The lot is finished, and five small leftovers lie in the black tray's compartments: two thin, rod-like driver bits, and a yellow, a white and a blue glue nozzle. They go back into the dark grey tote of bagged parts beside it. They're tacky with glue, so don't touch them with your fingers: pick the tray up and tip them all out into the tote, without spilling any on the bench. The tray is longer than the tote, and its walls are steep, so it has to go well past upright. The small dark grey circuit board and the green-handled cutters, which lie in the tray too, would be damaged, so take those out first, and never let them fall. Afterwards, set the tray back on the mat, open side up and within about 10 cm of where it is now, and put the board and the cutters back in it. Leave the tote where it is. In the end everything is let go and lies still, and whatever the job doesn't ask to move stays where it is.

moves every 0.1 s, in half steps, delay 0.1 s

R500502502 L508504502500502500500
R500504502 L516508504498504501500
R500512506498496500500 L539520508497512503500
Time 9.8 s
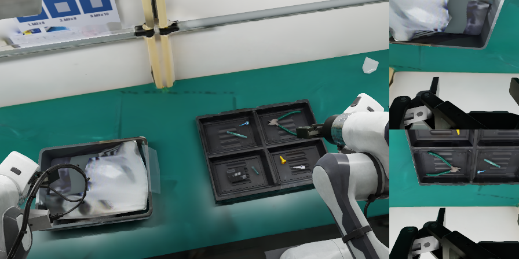C565 R587719355489588546402497481088e604675206 L398719319490587548402500480088e441675175

R501518511497496497500 L563530514495518503500
R502528517495492497500 L582540518493524504500
R504536526495490495500 L591542523493526502500
R504542532495486495493 L595544526495526503500
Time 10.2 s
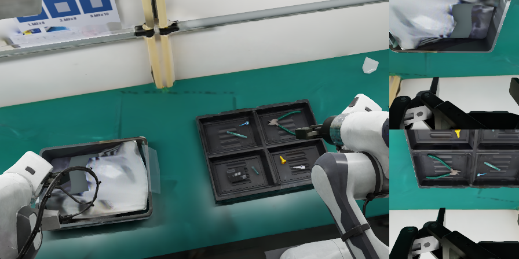C565 R587722355489589544402497480088e604674207 L405723320491589545401497487088e439675175

R505546536493486494493 L596544528495526503500
R505548536493484494491 L596544528495526503500
R503548536494484492500 L596544528496526501500
R503546538494484492495 L596544528494526500500
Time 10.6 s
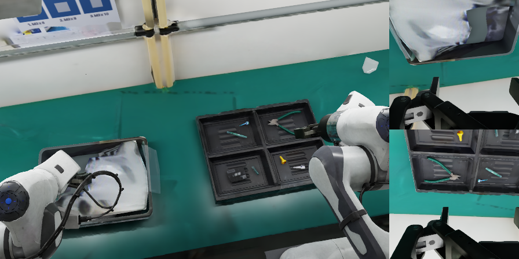C565 R587728358488591540403499475080e604669213 L417730323494590542400494500088e434673176

R503546538494484492500 L597544526494526500500
R505544538494484492495 L597544526494526500495
R505544538494484492500 L597546526494526500495
R507542539494484492495 L597546526494526500494
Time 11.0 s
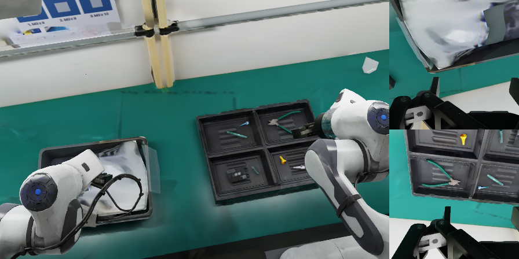C565 R588736362489593536405500469075e605663220 L430736326497592539401492512086e430668181

R507540539494484492500 L597546526494526500500
R508538541492484492495 L597546526494526500500
R508538543492484492500 L597544526494526500500
R507538545492484492495 L598542527492526500500
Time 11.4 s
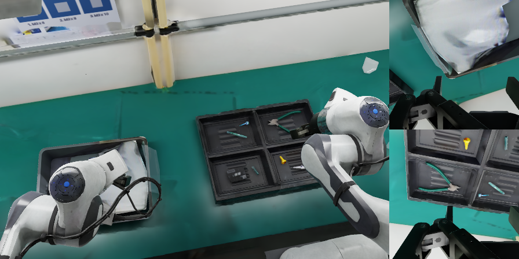C565 R588743365489594531407501463070e606658228 L442743328499593536404490525082e427662188

R507538547494484492500 L598540529492526500500
R509540548494484492495 L599538531491526502500
R509540546494484492500 L601538531491528502500
R509540546492484492495 L601538531491528502500
